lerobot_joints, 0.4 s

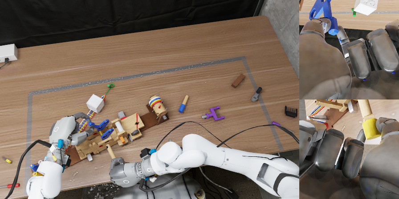R joints -28 -34 -59 -127 -119 55 0, 333 145 76, 72 27 -64, 32 -95 -4, 21, tips -60 -148 231, -57 -177 232, -30 -145 134, -9 -147 131, 10 -153 122. L joints 81 32 -11 -121 27 -3 -18, 488 216 161, 27 -59 -76, 94 33 8, 11, tips -57 157 220, -57 178 222, -30 153 127, -9 155 123, 10 161 115. Camera 47 80 1131, 46 -9 -88, -19 -98 0
{"right_j1.pos": -27.8, "right_j2.pos": -33.7, "right_j3.pos": -58.9, "right_j4.pos": -126.8, "right_j5.pos": -119.4, "right_j6.pos": 54.9, "right_j7.pos": 0.4, "right_grip.pos": 22, "right_thumb_x.pos": -60.2, "right_thumb_y.pos": -148.2, "right_thumb_z.pos": 230.8, "right_index_x.pos": -57.4, "right_index_y.pos": -177.4, "right_index_z.pos": 231.6, "right_middle_x.pos": -30.0, "right_middle_y.pos": -144.6, "right_middle_z.pos": 134.2, "right_ring_x.pos": -8.9, "right_ring_y.pos": -146.8, "right_ring_z.pos": 130.5, "right_little_x.pos": 10.0, "right_little_y.pos": -153.5, "right_little_z.pos": 122.4, "left_j1.pos": 80.8, "left_j2.pos": 31.5, "left_j3.pos": -10.5, "left_j4.pos": -120.9, "left_j5.pos": 27.5, "left_j6.pos": -2.8, "left_j7.pos": -18.1, "left_grip.pos": 12, "left_thumb_x.pos": -56.6, "left_thumb_y.pos": 157.4, "left_thumb_z.pos": 220.2, "left_index_x.pos": -56.9, "left_index_y.pos": 178.5, "left_index_z.pos": 222.2, "left_middle_x.pos": -29.8, "left_middle_y.pos": 152.9, "left_middle_z.pos": 127.1, "left_ring_x.pos": -9.0, "left_ring_y.pos": 154.8, "left_ring_z.pos": 123.3, "left_little_x.pos": 10.4, "left_little_y.pos": 160.5, "left_little_z.pos": 115.1}

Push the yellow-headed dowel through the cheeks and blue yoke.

{"right_j1.pos": -27.8, "right_j2.pos": -33.7, "right_j3.pos": -58.9, "right_j4.pos": -126.8, "right_j5.pos": -119.4, "right_j6.pos": 54.9, "right_j7.pos": 0.4, "right_grip.pos": 0, "right_thumb_x.pos": -60.1, "right_thumb_y.pos": -148.2, "right_thumb_z.pos": 230.8, "right_index_x.pos": -57.4, "right_index_y.pos": -177.3, "right_index_z.pos": 231.6, "right_middle_x.pos": -29.9, "right_middle_y.pos": -144.5, "right_middle_z.pos": 134.2, "right_ring_x.pos": -9.0, "right_ring_y.pos": -146.8, "right_ring_z.pos": 130.5, "right_little_x.pos": 10.0, "right_little_y.pos": -153.5, "right_little_z.pos": 122.4, "left_j1.pos": 80.6, "left_j2.pos": 31.4, "left_j3.pos": -9.6, "left_j4.pos": -118.5, "left_j5.pos": 28.0, "left_j6.pos": -4.3, "left_j7.pos": -16.6, "left_grip.pos": 0, "left_thumb_x.pos": -56.6, "left_thumb_y.pos": 157.3, "left_thumb_z.pos": 220.3, "left_index_x.pos": -56.9, "left_index_y.pos": 178.6, "left_index_z.pos": 222.3, "left_middle_x.pos": -29.8, "left_middle_y.pos": 152.9, "left_middle_z.pos": 127.1, "left_ring_x.pos": -9.0, "left_ring_y.pos": 154.7, "left_ring_z.pos": 123.5, "left_little_x.pos": 10.3, "left_little_y.pos": 160.5, "left_little_z.pos": 115.1}
